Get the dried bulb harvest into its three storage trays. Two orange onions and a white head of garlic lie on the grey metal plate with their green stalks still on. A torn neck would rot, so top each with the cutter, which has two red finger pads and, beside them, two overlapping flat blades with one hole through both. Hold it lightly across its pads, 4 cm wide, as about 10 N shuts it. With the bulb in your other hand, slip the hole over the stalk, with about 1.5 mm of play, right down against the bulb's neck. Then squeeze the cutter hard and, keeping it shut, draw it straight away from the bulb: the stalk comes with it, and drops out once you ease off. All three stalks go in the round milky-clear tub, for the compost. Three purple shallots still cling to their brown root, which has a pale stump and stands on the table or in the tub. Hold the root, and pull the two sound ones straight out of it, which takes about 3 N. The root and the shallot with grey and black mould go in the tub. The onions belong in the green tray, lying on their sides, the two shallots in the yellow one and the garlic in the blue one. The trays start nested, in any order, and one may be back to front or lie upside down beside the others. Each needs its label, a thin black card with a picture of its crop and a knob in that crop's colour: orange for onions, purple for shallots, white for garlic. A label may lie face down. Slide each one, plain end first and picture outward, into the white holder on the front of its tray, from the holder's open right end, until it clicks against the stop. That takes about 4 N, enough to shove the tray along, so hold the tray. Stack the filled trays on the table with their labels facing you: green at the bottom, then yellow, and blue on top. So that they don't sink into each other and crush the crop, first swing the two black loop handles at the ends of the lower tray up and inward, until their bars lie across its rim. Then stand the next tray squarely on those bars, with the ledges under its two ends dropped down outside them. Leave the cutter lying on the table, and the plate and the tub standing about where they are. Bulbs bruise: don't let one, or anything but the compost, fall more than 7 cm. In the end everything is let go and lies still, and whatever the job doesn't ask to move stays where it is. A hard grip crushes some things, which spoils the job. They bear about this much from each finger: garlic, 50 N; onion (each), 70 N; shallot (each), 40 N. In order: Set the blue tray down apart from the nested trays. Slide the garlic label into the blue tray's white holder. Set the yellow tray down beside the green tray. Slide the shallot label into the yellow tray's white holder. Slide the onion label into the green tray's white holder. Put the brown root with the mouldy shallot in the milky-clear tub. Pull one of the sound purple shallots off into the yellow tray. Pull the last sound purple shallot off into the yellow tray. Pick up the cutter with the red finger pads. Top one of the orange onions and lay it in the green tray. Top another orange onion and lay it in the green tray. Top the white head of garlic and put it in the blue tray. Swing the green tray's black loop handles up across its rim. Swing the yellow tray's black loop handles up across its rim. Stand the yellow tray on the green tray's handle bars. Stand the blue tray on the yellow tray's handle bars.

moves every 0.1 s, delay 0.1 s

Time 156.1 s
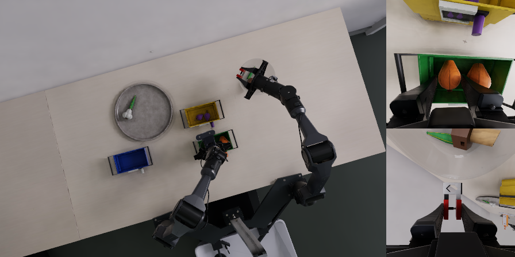C588 R550836321431553548458525413037 L521864242496599510594501535053

hold
L500496500
L500492500
L500482498
L501472498
L502459499
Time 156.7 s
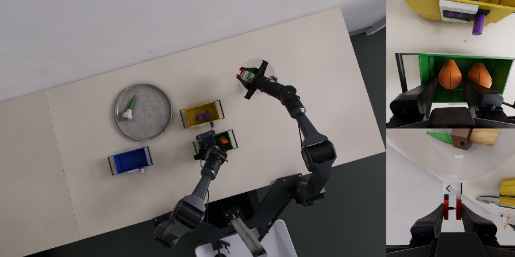C588 R550836321431553548458525413037 L520862241495599509594501535053

L503452499
L502457499
L502466498
L496476508501502498504
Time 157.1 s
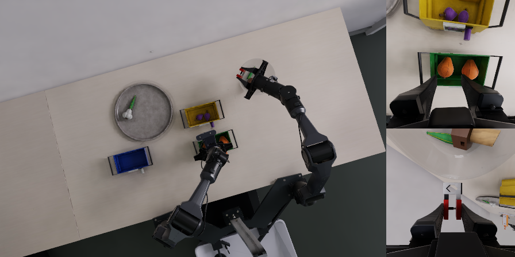C588 R550836321431553548458525413037 L521850241495599510594501535053

L490481518502503497500
L476481535504508495500
L463480549505511494500
L450482554506514495500
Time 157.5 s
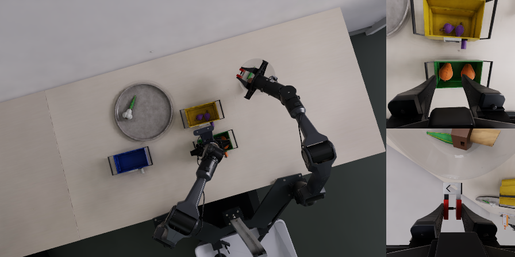C588 R550836321431553548458525413037 L514845251500599514596497527056

L443485553507515496500
L438489547507516498500
L435491542507516499500
L432494537507516500500
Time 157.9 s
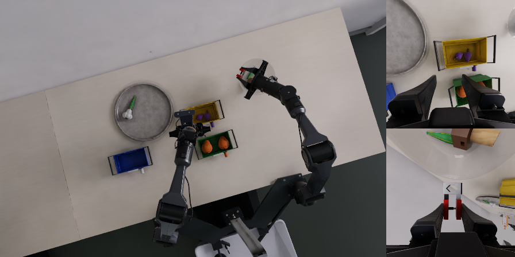C588 R550836321431553548458525413037 L493842267505598519599493509056

L429496533508515500500
L427500526508515501500
L425502522508514501500
L424505516507514502500
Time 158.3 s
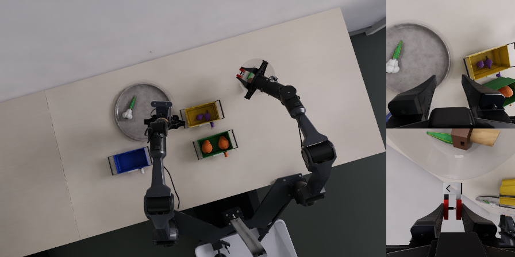C588 R550836321431553548458525413037 L468844275508597524599494492056

L424506512507514503500
L424509505507513503500
L424511500507513503500
L430514496506512503500
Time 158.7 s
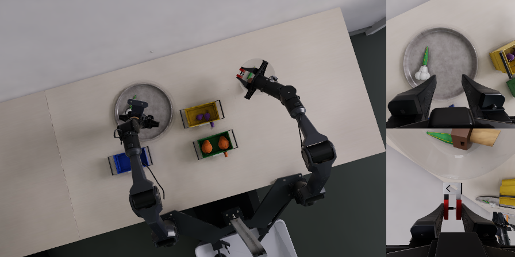C588 R550836321431553548458525413037 L442849276510596527597497476056

L436517494506510503500
L457515497505507502500
L475512501504504501500
L490503505503502500500
